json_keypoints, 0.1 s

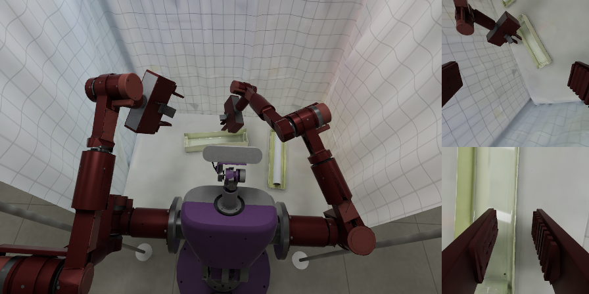R 552 34 119, -3 39 -92, 98 17 4, 27. L 320 190 576, 44 -33 -83, -74 38 -55, 90. Camera -141 20 1235, 46 2 -89, 5 -100 1
{"right": {"points": [555.0, -13.1, 229.4, 528.5, 30.2, 118.2, 574.6, 38.3, 120.2]}, "left": {"points": [266.8, 229.9, 676.5, 279.1, 211.3, 546.4, 360.7, 169.3, 606.5]}}

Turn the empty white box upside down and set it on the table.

{"right": {"points": [552.5, 0.2, 209.6, 527.7, 44.4, 98.3, 573.7, 50.8, 100.3]}, "left": {"points": [266.8, 229.8, 676.5, 279.8, 210.9, 546.9, 360.1, 169.5, 605.9]}}
